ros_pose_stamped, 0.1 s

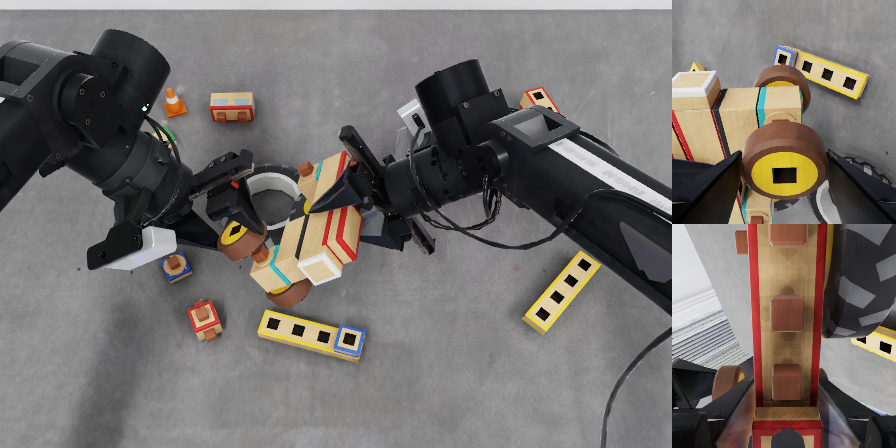R 323 10 178, -2 81 -58, -32 -56 -77, 31. L 292 100 201, -5 -59 -81, -3 81 -58, 52. Camera -3 2 716, 51 0 -86, 1 -100 1
right_pose: {position: {x: 0.3235, y: 0.0099, z: 0.1784}, orientation: {x: -0.878, y: 0.137, z: 0.084, w: 0.451}}
right_gripper: {position: 0.0313}
left_pose: {position: {x: 0.2919, y: 0.1002, z: 0.2010}, orientation: {x: 0.005, y: -0.951, z: 0.308, w: 0.026}}
left_gripper: {position: 0.0516}

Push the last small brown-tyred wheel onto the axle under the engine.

right_pose: {position: {x: 0.3233, y: 0.0099, z: 0.1787}, orientation: {x: -0.878, y: 0.137, z: 0.084, w: 0.451}}
right_gripper: {position: 0.0000}
left_pose: {position: {x: 0.2906, y: 0.0976, z: 0.2003}, orientation: {x: 0.001, y: -0.951, z: 0.309, w: 0.028}}
left_gripper: {position: 0.0109}
